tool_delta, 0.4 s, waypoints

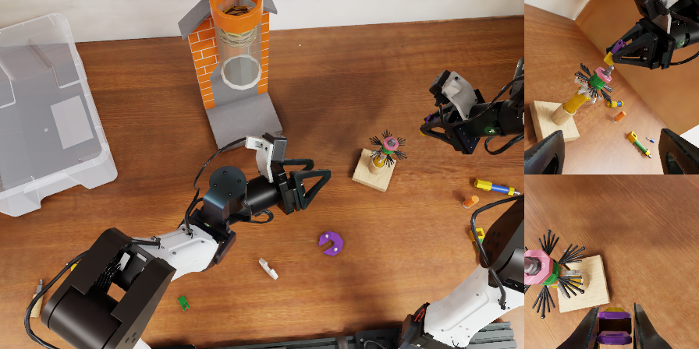R 320 732 390, -56 77 30, 56 8 83, 20. L 99 719 292, 90 8 43, 36 -70 -61, 58. Camera 893, 0 93 37, 100 0 0

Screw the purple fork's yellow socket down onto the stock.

R551455485510508475489 L500500500500500500500
